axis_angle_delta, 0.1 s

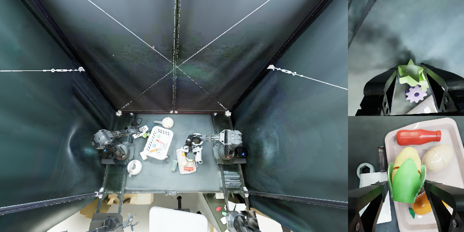R -42 -146 76, -52 -10 -85, 2 99 -13, 47. L 186 296 24, 23 -5 -97, 56 -81 17, 38. Camera -231 25 1269, 44 -2 -90, -1 -100 2

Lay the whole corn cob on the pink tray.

right position: -0.9 -0.9 -1.0; rotation: -0.87 0.34 0.37 1.3; gripper: 0.3
left position: 0.0 0.0 0.0; rotation: 0.44 0.36 -0.82 0.1; gripper: 0.0
